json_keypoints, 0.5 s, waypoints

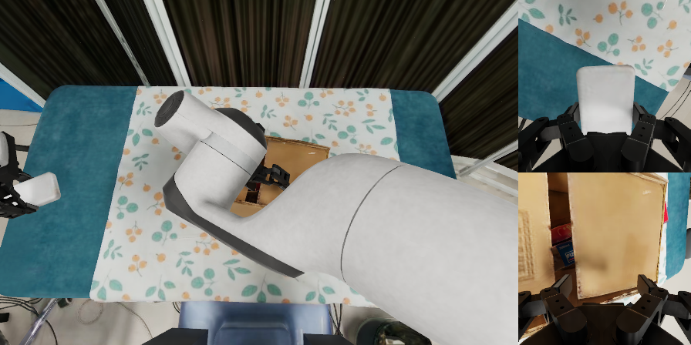R 465 -25 197, -9 -50 -86, -14 -85 50, 85. L 414 516 242, -1 0 -100, -90 -43 0, 66. Camera 256 -13 839, 36 2 -93, 4 -100 -1
{"right": {"points": [475.7, 34.0, 300.5, 472.6, 19.4, 170.4, 458.4, -70.3, 223.1]}, "left": {"points": [415.0, 515.6, 362.1, 375.9, 497.1, 242.3, 453.0, 534.2, 241.9]}}

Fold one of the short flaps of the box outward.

{"right": {"points": [475.5, 17.2, 300.9, 472.7, 2.9, 170.7, 457.7, -86.7, 223.2]}, "left": {"points": [415.0, 515.5, 362.0, 394.0, 505.7, 242.0, 435.1, 525.4, 241.9]}}
